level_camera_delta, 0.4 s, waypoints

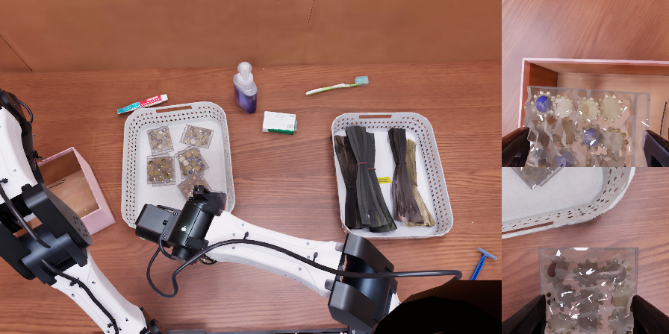R -83 775 195, 2 97 25, 100 -1 -7, 52. L -472 734 274, -30 89 -34, -53 14 83, 72. Camera 896, 0 91 42, 100 0 0

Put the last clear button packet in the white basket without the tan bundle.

R457521651515448508459 L574494561507562489459
